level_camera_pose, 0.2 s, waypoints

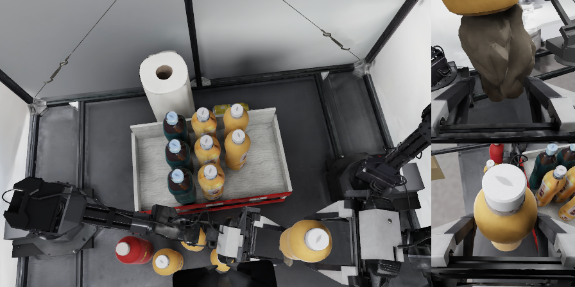R 147 566 35, -76 65 7, 8 -2 100, 65. L 142 787 38, 99 8 -13, -14 13 -98, 58. Camera 1062, -2 94 34, 100 2 0
R537642259424565507508498600065 L536697260599508487486513402058

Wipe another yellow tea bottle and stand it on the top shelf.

R537642259424565507508498600024 L536693259599508487486512402017
